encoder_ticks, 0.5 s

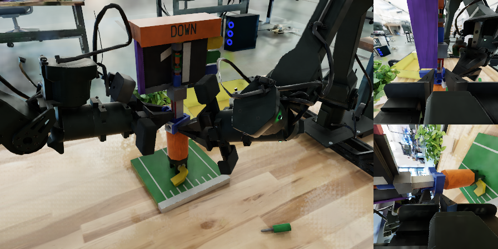R joints 21 107 62 -3 65 137, 3 -21 153, 75 58 -33, -26 -20 -94, 0. L joints 6 98 36 51 2 1, 41 -3 172, 6 -98 -18, -100 -6 0, 18. Camera -391 168 452, 75 -37 -55, -45 -89 0
2282,3270,2750,2011,2785,3601,0,2121,3165,2461,2632,2074,2062,18

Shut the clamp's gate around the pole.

2273,3309,2814,1943,2802,3655,0,2119,3165,2461,2631,2075,2056,0
